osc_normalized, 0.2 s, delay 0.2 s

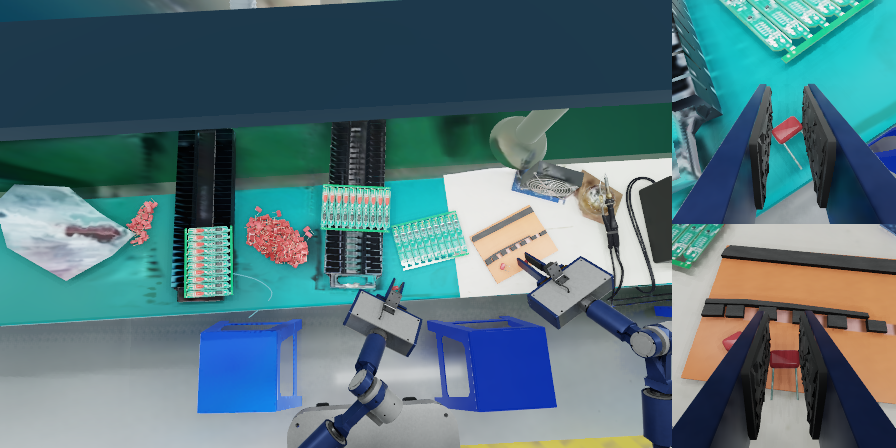R 581 -368 51, 63 37 -68, 51 -86 1, 15. L 543 -61 24, 63 -36 -69, -50 -87 0, 15. Camera 446 88 1162, 22 -1 -97, -6 -100 0

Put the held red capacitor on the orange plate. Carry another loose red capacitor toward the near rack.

[0.004, 0.001, -0.028, 0.000, 0.000, 0.000, 1.00, 0.005, -0.001, -0.010, 0.000, 0.000, 0.000, 1.00]
